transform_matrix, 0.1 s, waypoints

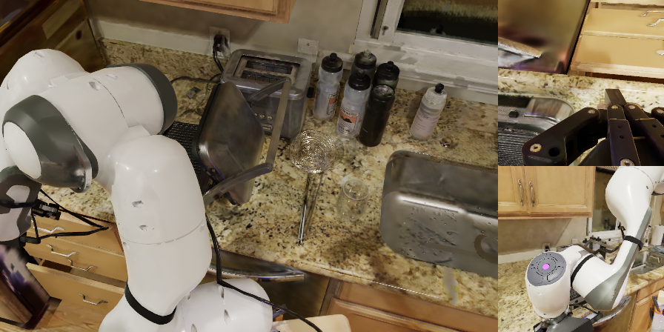R 421 338 127, 29 -26 -92, 39 91 -14, 0. Camera -251 -59 1046, 64 -8 -77, -13 -99 0
matrix: -0.876 0.387 0.289 0.421 0.316 0.911 -0.264 0.338 -0.366 -0.140 -0.920 0.127; gripper: 0.000

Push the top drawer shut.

matrix: -0.878 0.383 0.288 0.429 0.317 0.914 -0.252 0.336 -0.360 -0.130 -0.924 0.071
